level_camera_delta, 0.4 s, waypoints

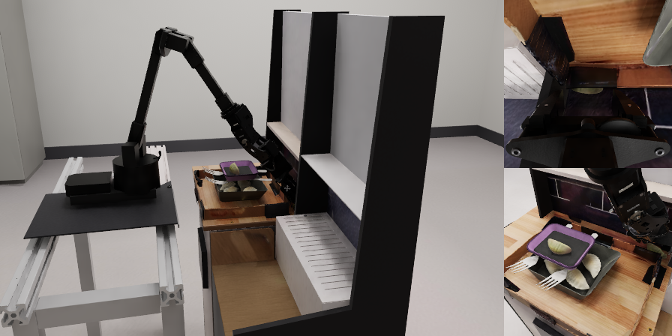R 98 413 1005, 64 76 -10, 3 10 99, 55. Camera 451, 0 33 94, 100 0 0

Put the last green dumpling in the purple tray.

R507508498496495499501
